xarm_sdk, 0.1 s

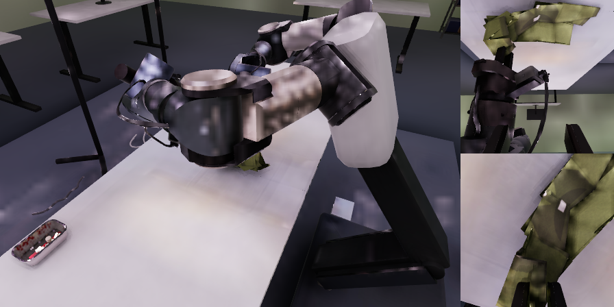R 260 26 163, 7 -5 -100, 49 -87 8, 12. L 336 172 332, 1 -77 -64, 100 1 0, 45. Camera -84 792 755, 36 -70 -61, -89 -46 0
right.set_servo_cartesian([260.4, 25.9, 163.5, 175.6, -2.1, 29.9])
right.set_gripper_position(230)
left.set_servo_cartesian([336.2, 172.3, 331.6, 179.8, 50.2, 90.4])
left.set_gripper_position(850)

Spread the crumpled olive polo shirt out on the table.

right.set_servo_cartesian([289.5, 15.8, 205.4, 177.7, -7.6, 22.7])
right.set_gripper_position(160)
left.set_servo_cartesian([336.0, 172.2, 331.6, 179.8, 50.3, 90.4])
